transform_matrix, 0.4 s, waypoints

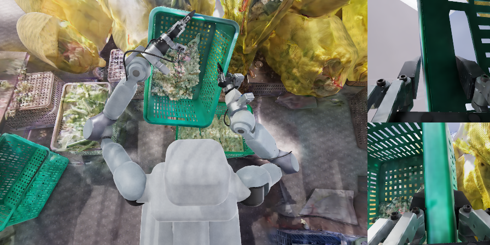R 539 -144 743, 97 24 1, 23 -90 -37, 21. L 622 -6 945, 63 -71 30, 62 24 -74, 40. Camera -29 28 1497, 35 0 -94, -1 -100 -1
right matrix: 0.080 0.229 0.970 0.539 -0.356 -0.902 0.243 -0.144 0.931 -0.365 0.009 0.743; gripper: 0.021
left matrix: -0.458 0.624 0.633 0.622 -0.661 0.238 -0.712 -0.006 -0.595 -0.744 0.303 0.945; gripper: 0.040

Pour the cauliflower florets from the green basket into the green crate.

right matrix: 0.069 0.230 0.971 0.548 -0.353 -0.905 0.240 -0.194 0.933 -0.359 0.019 0.743; gripper: 0.000
left matrix: -0.433 0.680 0.592 0.612 -0.686 0.178 -0.706 -0.056 -0.586 -0.711 0.389 0.945; gripper: 0.000
